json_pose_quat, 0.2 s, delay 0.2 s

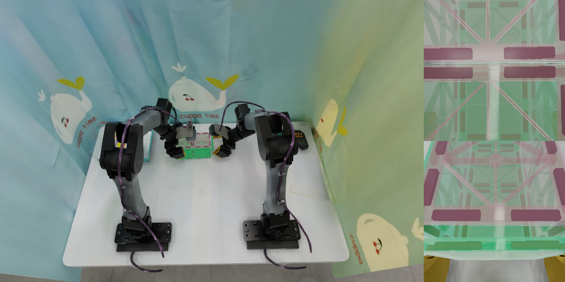R 356 -33 34, -4 79 -61, 100 6 0, 74. L 348 100 50, 2 -44 -90, -100 -4 0, 86. Camera -197 -25 925, 54 0 -84, -2 -100 -1
{"right": {"position": [0.356, -0.033, 0.034], "rotation": [0.323, -0.616, -0.651, -0.305], "gripper": 0.074}, "left": {"position": [0.348, 0.100, 0.050], "rotation": [0.157, 0.704, -0.674, 0.163], "gripper": 0.086}}

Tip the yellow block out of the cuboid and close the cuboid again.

{"right": {"position": [0.343, -0.013, 0.031], "rotation": [0.358, -0.598, -0.650, -0.302], "gripper": 0.068}, "left": {"position": [0.339, 0.076, 0.045], "rotation": [0.199, 0.687, -0.676, 0.180], "gripper": 0.081}}
